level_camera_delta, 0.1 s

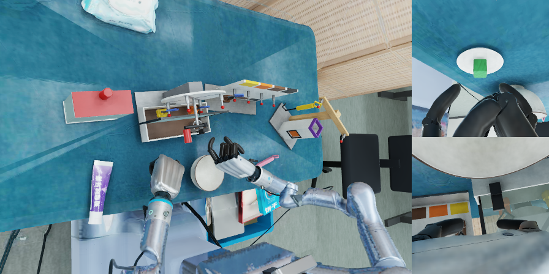R 515 696 43, -14 63 77, -99 -15 -6, 43, tips -9 93 120, -25 127 143, -25 80 84, -39 82 69, -57 80 61. L 354 743 -69, 54 80 -27, 45 0 89, 47, tips 30 89 122, 56 125 142, 46 80 85, 53 84 62, 67 80 48. Camera 797, 55 83 6, 83 -55 0

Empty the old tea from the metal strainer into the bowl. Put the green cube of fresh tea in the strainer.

R489502501504496495497t500499501 L500500500500500500498
